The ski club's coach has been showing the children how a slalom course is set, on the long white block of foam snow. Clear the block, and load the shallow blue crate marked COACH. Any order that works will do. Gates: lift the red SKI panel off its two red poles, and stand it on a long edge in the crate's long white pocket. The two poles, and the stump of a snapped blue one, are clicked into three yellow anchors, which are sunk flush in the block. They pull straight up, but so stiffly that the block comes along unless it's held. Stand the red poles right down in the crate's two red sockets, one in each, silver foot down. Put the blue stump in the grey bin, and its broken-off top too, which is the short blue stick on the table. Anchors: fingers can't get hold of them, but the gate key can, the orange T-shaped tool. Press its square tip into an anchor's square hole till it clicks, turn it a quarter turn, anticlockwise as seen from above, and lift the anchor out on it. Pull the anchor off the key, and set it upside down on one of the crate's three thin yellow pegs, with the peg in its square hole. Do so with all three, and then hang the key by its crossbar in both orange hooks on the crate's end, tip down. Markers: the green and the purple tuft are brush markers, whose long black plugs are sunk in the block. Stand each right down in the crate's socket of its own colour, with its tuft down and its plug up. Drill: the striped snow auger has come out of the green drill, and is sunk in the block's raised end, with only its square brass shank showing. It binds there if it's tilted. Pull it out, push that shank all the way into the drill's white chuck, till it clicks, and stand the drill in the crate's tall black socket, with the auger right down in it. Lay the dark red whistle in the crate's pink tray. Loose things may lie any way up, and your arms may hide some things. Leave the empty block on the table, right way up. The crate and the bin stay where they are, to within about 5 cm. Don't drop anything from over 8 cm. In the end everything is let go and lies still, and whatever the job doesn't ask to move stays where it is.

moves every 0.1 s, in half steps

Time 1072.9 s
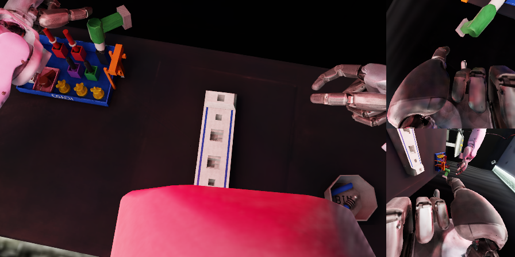C570 R554631314413548505464442427036e624590214 L436640372561566544441500581049e392607251

hold
hold
hold
hold
hold
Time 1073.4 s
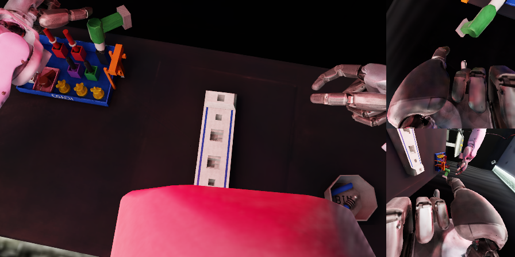C570 R554631314413548505464442427036e624590214 L436640372561566544441500581049e392607251

hold
hold
hold
hold
hold
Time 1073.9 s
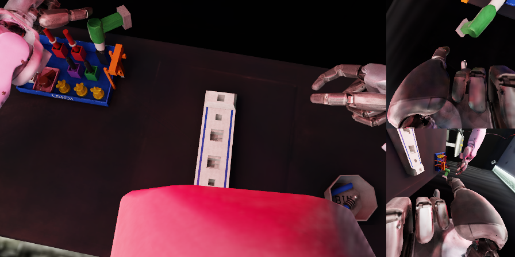C570 R554631314413548505464442427036e624590214 L436640372561566544441500581049e392607251

done
